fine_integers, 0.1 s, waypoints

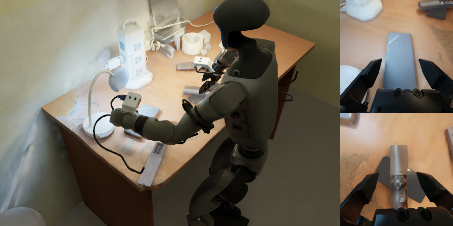R 207 -174 59, 46 16 -87, 30 -95 -1, 81. L 331 101 45, 9 -74 -66, -99 -14 2, 82. Camera -218 807 898, 37 -63 -68, -86 -51 0
20740,-17436,5883,-29248,-4449,-7571,8073,33122,10058,4528,18560,-15999,8154,8180

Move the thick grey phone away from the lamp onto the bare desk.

20710,-17358,5848,-29169,-4633,-7609,8170,33187,9547,3467,18584,-16130,8015,8180
